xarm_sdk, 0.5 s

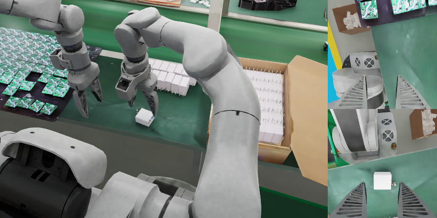R 511 127 76, 10 -1 -100, 9 100 0, 79. L 442 280 91, -1 -9 -100, 100 -9 0, 71. Camera -192 -234 949, 62 25 -75, 38 -93 0
right.set_servo_cartesian([510.6, 126.8, 76.2, 179.8, 5.6, 175.1])
right.set_gripper_position(558)
left.set_servo_cartesian([441.5, 280.2, 90.6, -179.9, 5.5, 84.9])
left.set_gripper_position(506)

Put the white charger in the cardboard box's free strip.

right.set_servo_cartesian([512.1, 126.3, 51.4, 180.0, 5.7, 175.2])
right.set_gripper_position(564)
left.set_servo_cartesian([441.5, 280.1, 90.6, -179.9, 5.4, 84.9])
left.set_gripper_position(513)
